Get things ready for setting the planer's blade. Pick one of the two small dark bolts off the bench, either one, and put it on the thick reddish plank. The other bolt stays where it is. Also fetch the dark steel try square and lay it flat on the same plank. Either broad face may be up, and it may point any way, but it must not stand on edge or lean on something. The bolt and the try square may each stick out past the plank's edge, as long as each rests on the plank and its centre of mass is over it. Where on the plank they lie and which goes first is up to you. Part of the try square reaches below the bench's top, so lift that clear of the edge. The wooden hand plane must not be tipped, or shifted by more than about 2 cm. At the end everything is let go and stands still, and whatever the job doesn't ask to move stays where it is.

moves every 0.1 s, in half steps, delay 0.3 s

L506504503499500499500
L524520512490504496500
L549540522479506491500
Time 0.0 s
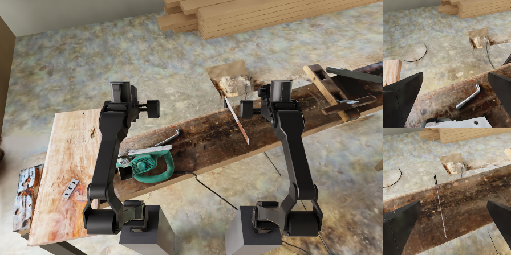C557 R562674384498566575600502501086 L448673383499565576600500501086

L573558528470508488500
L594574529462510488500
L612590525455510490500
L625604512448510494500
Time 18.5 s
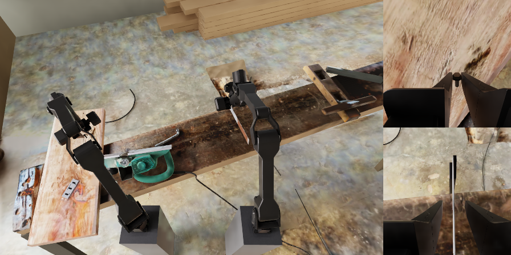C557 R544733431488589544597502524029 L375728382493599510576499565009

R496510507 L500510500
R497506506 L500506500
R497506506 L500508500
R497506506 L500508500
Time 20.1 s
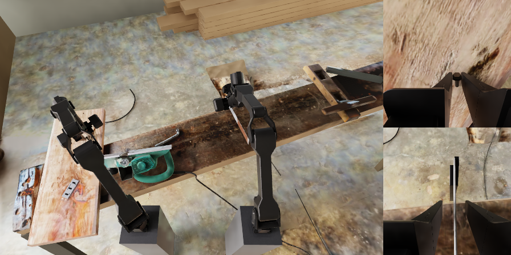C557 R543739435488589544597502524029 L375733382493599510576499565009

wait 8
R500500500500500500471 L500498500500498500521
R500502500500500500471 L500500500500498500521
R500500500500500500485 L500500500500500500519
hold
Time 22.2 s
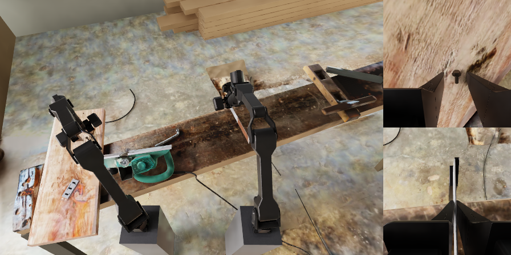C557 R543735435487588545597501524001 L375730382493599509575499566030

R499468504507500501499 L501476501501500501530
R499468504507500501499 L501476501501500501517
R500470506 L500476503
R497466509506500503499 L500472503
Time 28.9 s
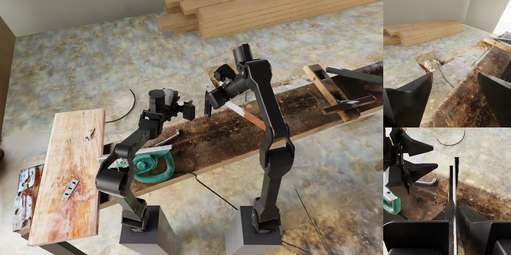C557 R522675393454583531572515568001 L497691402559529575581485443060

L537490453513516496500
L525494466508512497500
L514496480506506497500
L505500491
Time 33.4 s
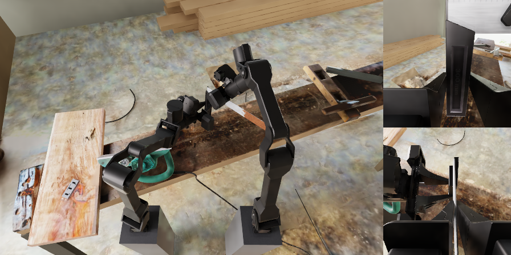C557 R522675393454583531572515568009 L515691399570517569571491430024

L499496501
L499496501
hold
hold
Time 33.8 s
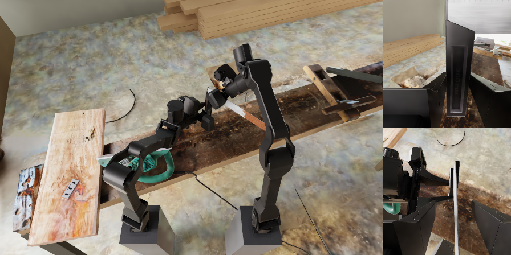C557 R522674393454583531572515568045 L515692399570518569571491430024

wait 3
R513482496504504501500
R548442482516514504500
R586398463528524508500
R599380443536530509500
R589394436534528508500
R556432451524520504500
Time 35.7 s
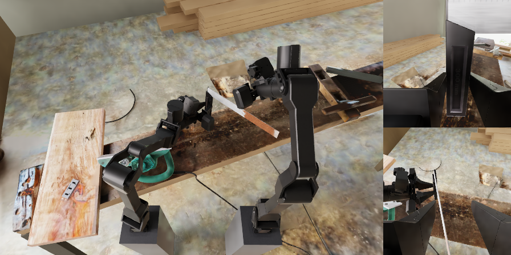C557 R543648381460568562585503552045 L515692399570518569571491430024

L432528551477478500490
L413532555473472499490
L395538557469466498490
L379542556465462496490
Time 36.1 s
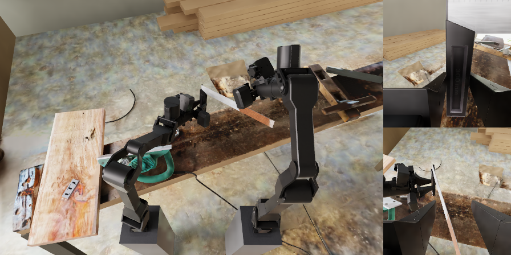C557 R543648381460567562585503552045 L506695406562526574578486440024

L362546554462458496490
L348546543459454494490
L336550529457448492490
L326548513457444490490
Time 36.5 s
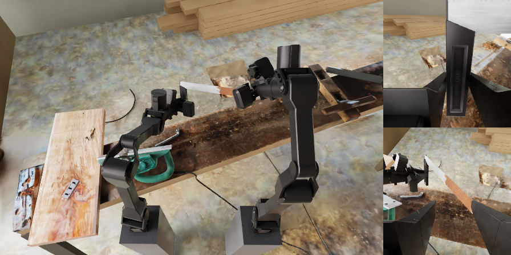C557 R543648381460567562585503552045 L481704417542543580590473467024

L319548495457442487490
L316546475456440485490
L318542455457440484490
L325538437459440482490
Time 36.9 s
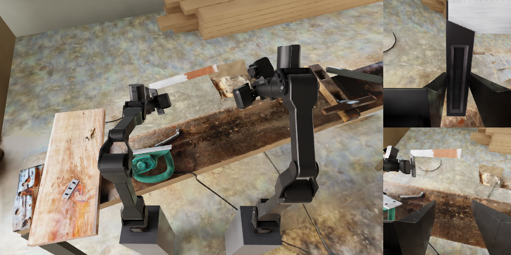C557 R543648381460568562585503552045 L447713419515565574592464513024

L334534421460438481490
L345530407460438481490
L361524394461440480490
L376520384464440479490
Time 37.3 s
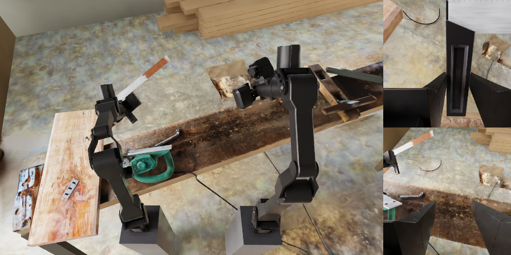C557 R543648381460568562585503552045 L412720406496584554572465560024

L394514382467442479490
L409508382469446481490
L427504383471450481490
L443500387474454481490
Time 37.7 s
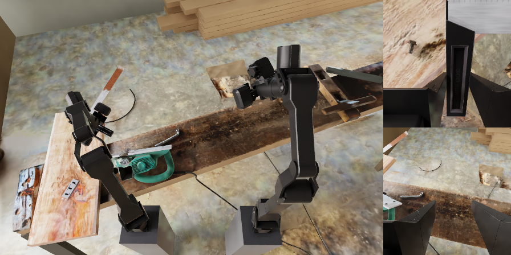C557 R543648381460568562585503552045 L385723381491596525531479593024

L454498398477458483490
L466496409481464485490
L474494423484470488490
L483494439487476490490
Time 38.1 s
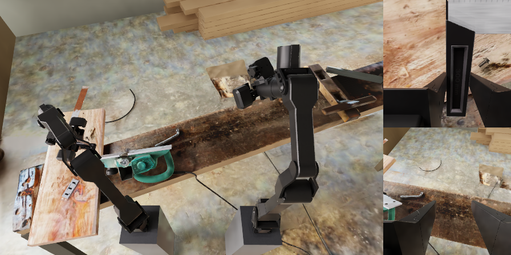C557 R543648381460568562585503552045 L375723361497600508503492600024

L489498456489484492490
L494500475494490494490
L498500490
hold
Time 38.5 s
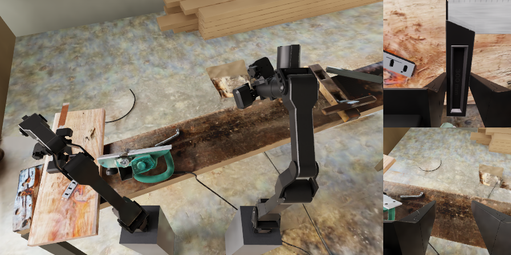C557 R543648381460568562585503552045 L371721349503600498485502599024

hold
hold
hold
hold
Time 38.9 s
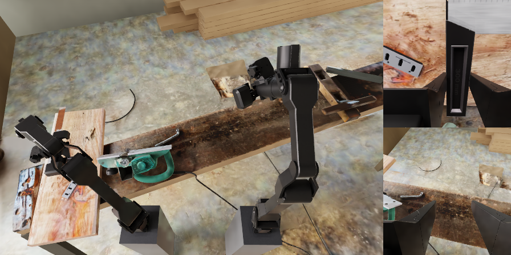C557 R543648381460568562585503552045 L370721348504600498483503599024

hold
L501512499
L501526499
L501530501
L501528501
L501522499
L500524500
L500526500
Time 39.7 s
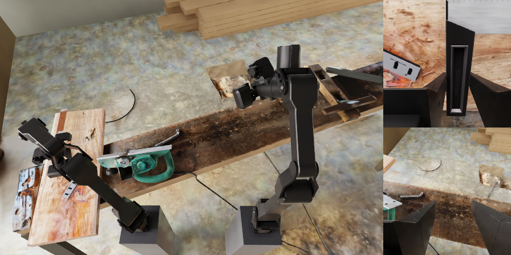C557 R543648381460568562585503552045 L371726347504600497483503599024

L503528500
L500522500
L500514500
L500506500
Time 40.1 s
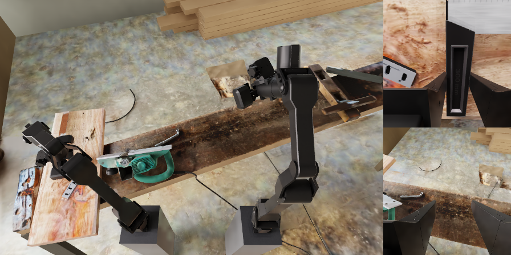C557 R543648381460568562585503552045 L371731347504600497483503599024

hold
L501502499499500499523
L503502500499502499523
L500500500500500500521
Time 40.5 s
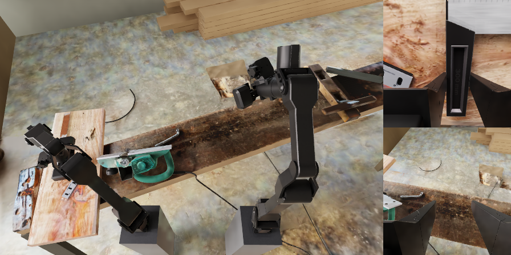C557 R543648381460568562585503552045 L371733347504600498483503599024

hold
hold
hold
hold
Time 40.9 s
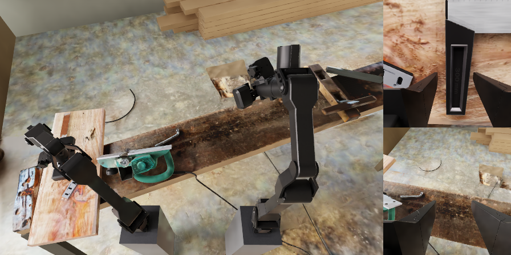C557 R543648381460568562585503552045 L371733347504600498483503599045

hold
L500488500
L500476500
L499476501
L500476500
L500474500
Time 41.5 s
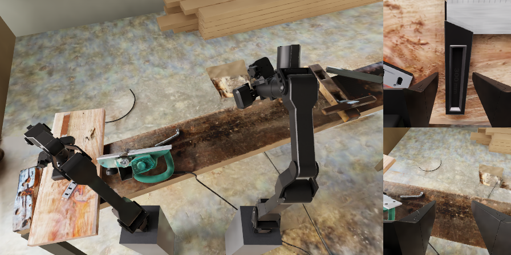C557 R543648381460568562585503552045 L371731348504600498483503599045

L499476499
L500474500500500500525
L500472500500500500525
L500476500500500500512
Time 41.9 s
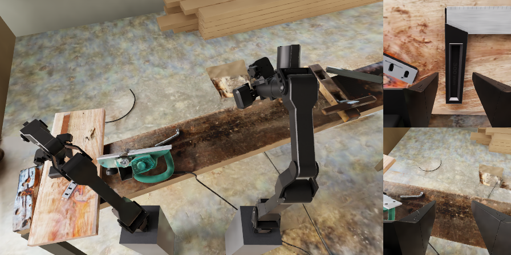C557 R543648381460568562585503552045 L371725348505600497483503599051

L500476500
L500472500
L500474500
L500488500
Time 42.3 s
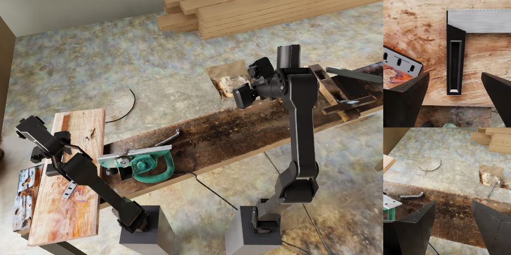C557 R543648381460568562585503552045 L371721348505600498483503599070

hold
hold
hold
hold
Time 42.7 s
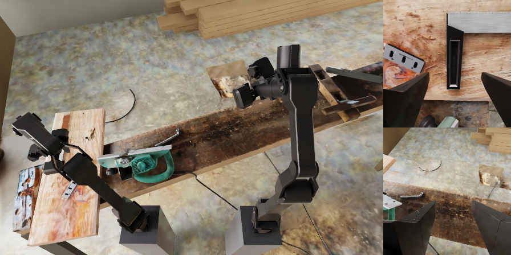C557 R543648381460568562585503552045 L371718348505600498483503599070

hold
hold
hold
hold
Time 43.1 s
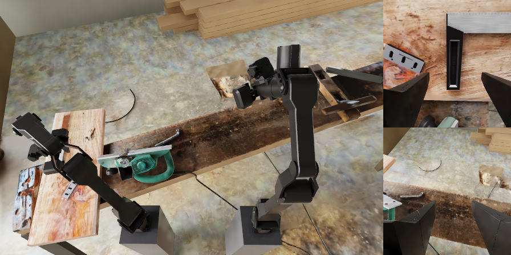C557 R543648381460568562585503552045 L371718348505600497483503599070

hold
hold
hold
hold
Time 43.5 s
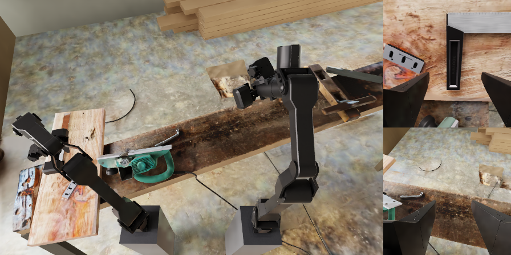C557 R543648381460568562585503552045 L371718348505600497483503599070

hold
hold
hold
hold
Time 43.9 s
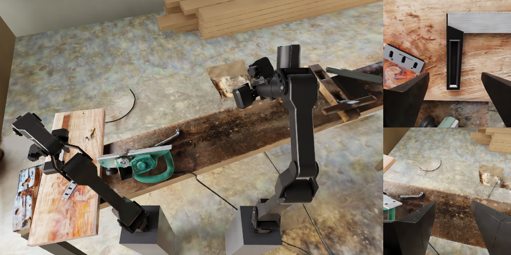C557 R543648381460568562585503552045 L371718348505600497483503599070

done
